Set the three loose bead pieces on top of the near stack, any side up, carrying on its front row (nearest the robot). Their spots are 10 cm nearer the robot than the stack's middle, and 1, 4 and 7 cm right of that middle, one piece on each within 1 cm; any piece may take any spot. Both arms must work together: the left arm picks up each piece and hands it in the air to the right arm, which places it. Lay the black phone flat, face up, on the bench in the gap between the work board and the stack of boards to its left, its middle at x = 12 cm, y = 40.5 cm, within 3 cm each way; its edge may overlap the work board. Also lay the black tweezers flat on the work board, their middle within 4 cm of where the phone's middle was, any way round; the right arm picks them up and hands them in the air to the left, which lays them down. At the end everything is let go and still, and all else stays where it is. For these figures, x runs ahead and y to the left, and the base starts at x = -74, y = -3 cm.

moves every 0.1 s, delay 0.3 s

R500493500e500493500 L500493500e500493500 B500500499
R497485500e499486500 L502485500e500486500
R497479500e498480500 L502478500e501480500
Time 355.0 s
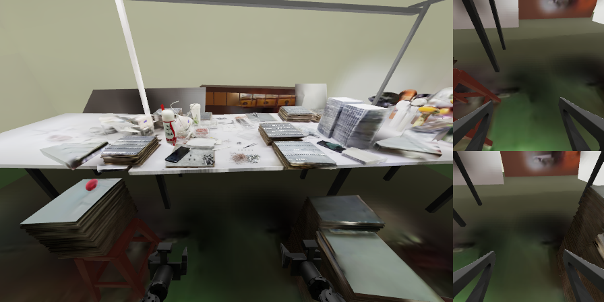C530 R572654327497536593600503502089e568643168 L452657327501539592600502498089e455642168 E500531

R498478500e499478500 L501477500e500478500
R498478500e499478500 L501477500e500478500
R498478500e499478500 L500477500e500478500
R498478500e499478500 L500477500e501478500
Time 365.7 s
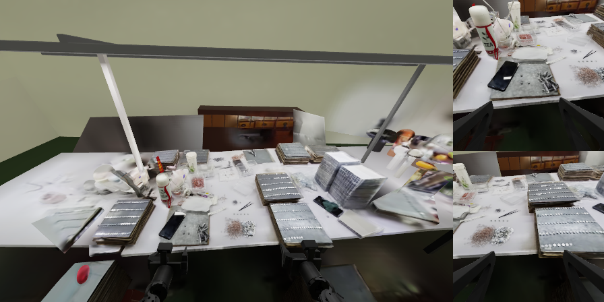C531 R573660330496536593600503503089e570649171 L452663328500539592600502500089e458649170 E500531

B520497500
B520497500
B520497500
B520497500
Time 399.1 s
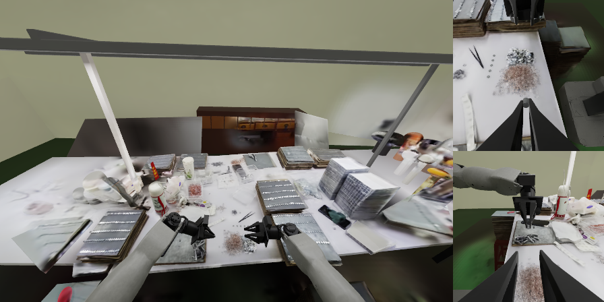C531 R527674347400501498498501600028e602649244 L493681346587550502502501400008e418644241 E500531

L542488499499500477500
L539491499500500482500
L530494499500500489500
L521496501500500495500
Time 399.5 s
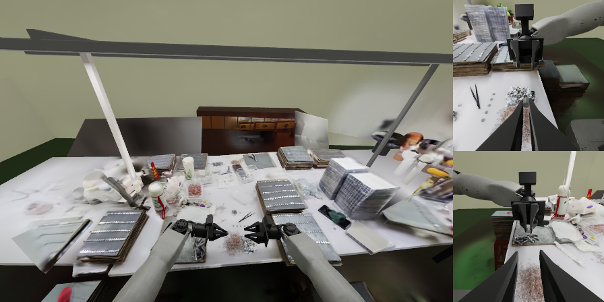C531 R528674347400501498498501600028e602649244 L510676346599515501501500400008e432650241 E500531

L511498501
L506499501
L504498501
L504498501
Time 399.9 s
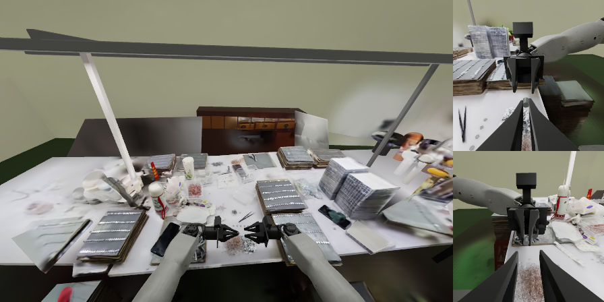C531 R528674347400501498498501600028e602649244 L521674346600501501501500400008e442652241 E500531

L503498501
L503498501
L502499501
L501498501
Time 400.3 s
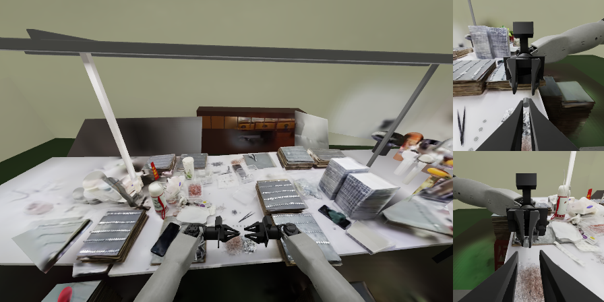C531 R528674347400501498498501600028e602649244 L522674346600500501501499400008e443652241 E500531

L501498501
L501498501
L500499501
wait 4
L504499501
L507499501
L509499501
L506498501
L504499502
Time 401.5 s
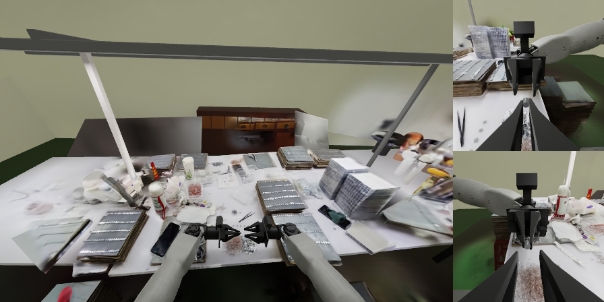C531 R528674347400501498498501600028e602649244 L523674346600501501501500400008e444652242 E500531

L503499502
L504499502
L504498501
L503498501
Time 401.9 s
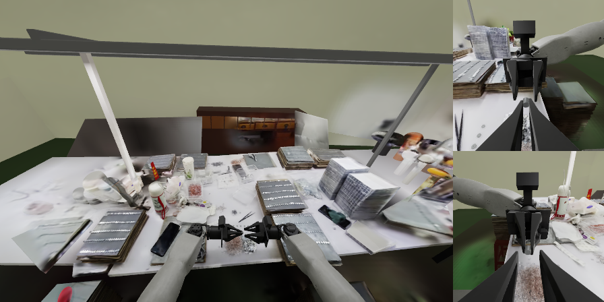C531 R528674347400501498498501600028e602649244 L525674347600500501501500400008e445652243 E500531

L502499501
hold
hold
hold
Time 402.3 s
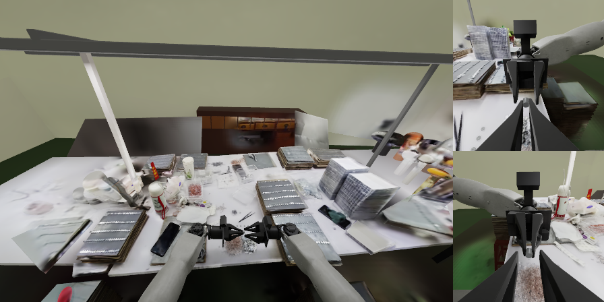C531 R528674347400501498498501600028e602649244 L527674347600500501501500400008e446652243 E500531

hold
L499498500
L499498500
L499498499
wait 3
R500499500500500500479
R500499500500500500479
R500499500500500500491
hold
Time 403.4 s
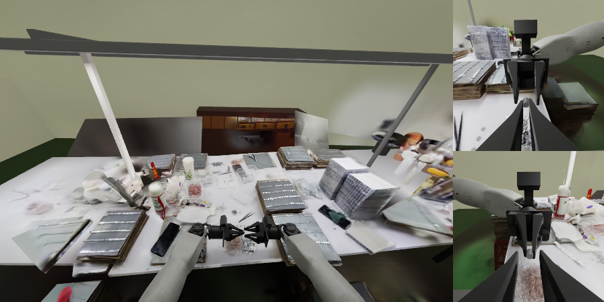C531 R528674347400501498498501600022e602649244 L527674347600500501501500400008e446652243 E500531

hold
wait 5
L500499501500500500521
L500499501500500500521
L500499500500500500513
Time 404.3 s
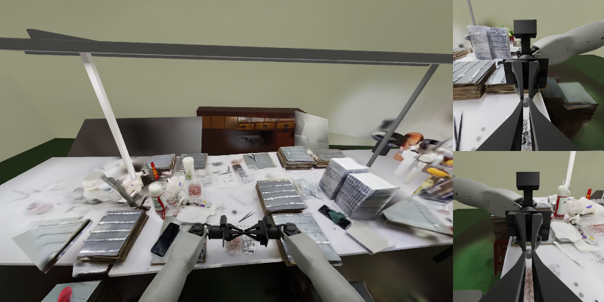C531 R528674347400501499499500600008e602649244 L527674347600500501501500400008e446652243 E500531

L500499499
hold
hold
hold
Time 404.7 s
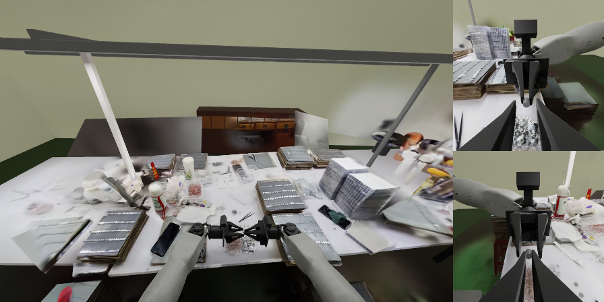C531 R528674347400501499499500600008e603649244 L527674347600500501501500400027e446652243 E500531

R507499500 L493499500
R515499499 L485499500
R528501497500500492500 L472504501500500509500
R541503496501501485500 L462507502500500516500
R552503494501501477500 L455509504500500523500
R554505492500501474500 L453510505500499526500
R553505490500500472500 L455508505501500527500
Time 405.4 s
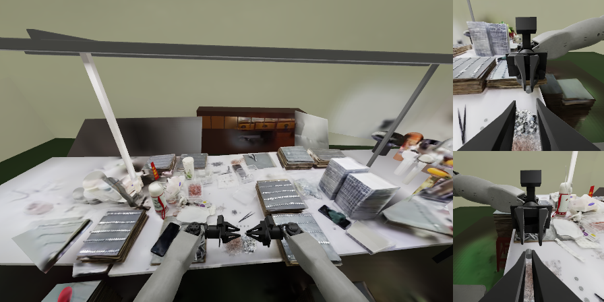C531 R532674346400507497497501600008e607648243 L521675347600507501501499400027e441651243 E500531

R552504490501500472500 L456506506501500526500
R551504489501500473500 L456507506501500526500
R551504489500500473500 L455506506501500526500
R551505490500500473500 L455506506501500527500
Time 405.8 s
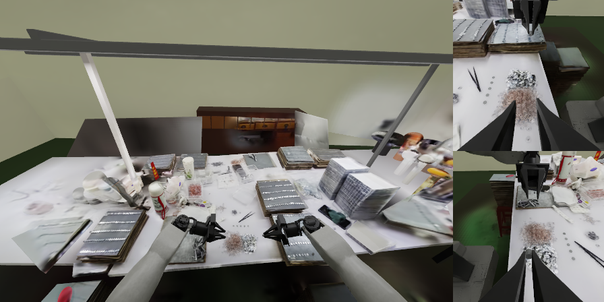C531 R553676345409542499499500600008e626640240 L503681348591542501502498400027e425646243 E500531

R551503491500500473500 L455506507501500527500
R551502491501500473500 L455505507501501526500
R551500493501500473500 L455504507501501526500
R551500493501500473500 L455504508501500526500
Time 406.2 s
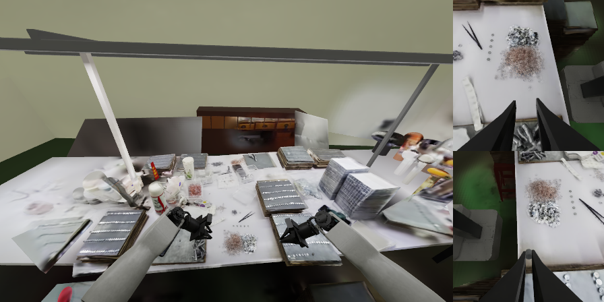C531 R573679340432573498499501600008e641629237 L486686349568573500502499400027e413639246 E500531

R550499492501500473500 L456504508501500526500
R551501492500500474500 L455506508501500526500
R552504492500500474500 L455507508501500526500
R543510495501500480500 L461510507501499520500
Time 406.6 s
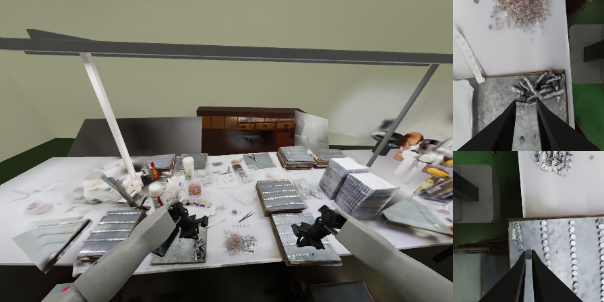C531 R593682337465594500499500600008e651619237 L468690350536593499501499400027e405631251 E500531

R533515497500500487500 L468513506501499514500
R521515499500501494500 L478514503500499507500
R513515500 L486515500
R505510500 L494510500
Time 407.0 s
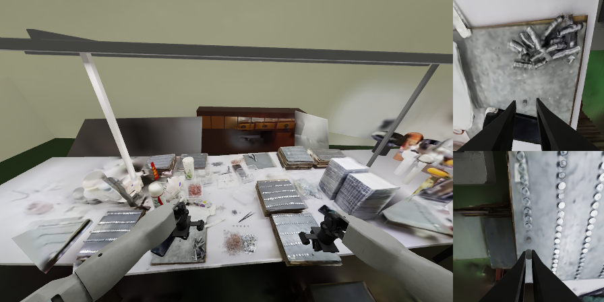C531 R611685334497600500498500600008e657611236 L452695352504600500501500400027e401626256 E500531

R502507499 L498507498
R501504499 L500505499
R502504499 L500504499
R502504499 L501503499
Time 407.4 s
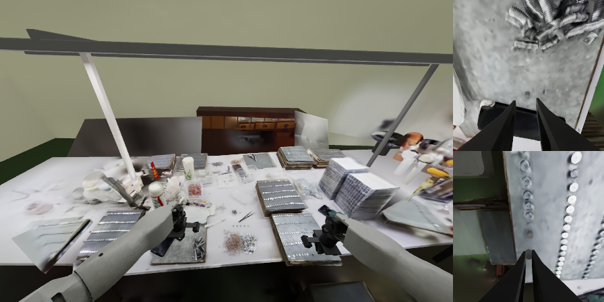C531 R616690334501600500499500600008e657612236 L446699353499600500502500400027e401626256 E500531

R502503499 L502503498
L502502499
L502501499
L502501499
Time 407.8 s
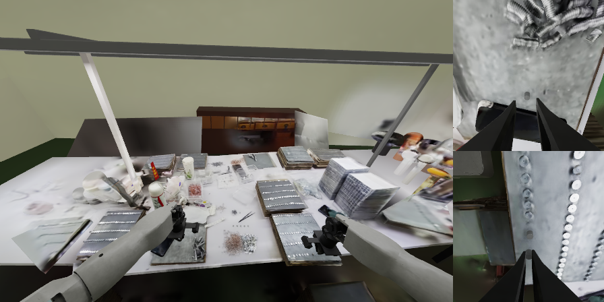C531 R616691334501600500499500600008e657612236 L445700353499600500502500400027e401626256 E500531

L502501499
L502500499
hold
hold
hold
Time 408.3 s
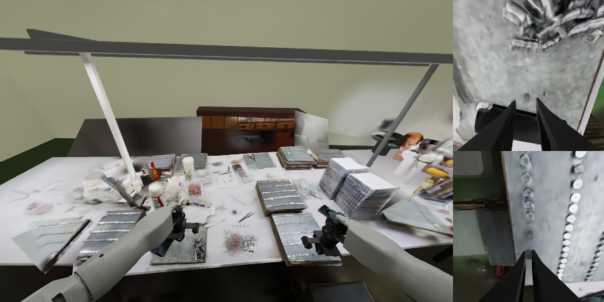C531 R617691334501600500499500600008e657612236 L446701353499600500502500400027e401626256 E500531

R501500500 L499502500
R502502500 L498505500
R501502500 L498505500
R501502500 L498503499
R502503501 L498503500
R502503500 L498503500
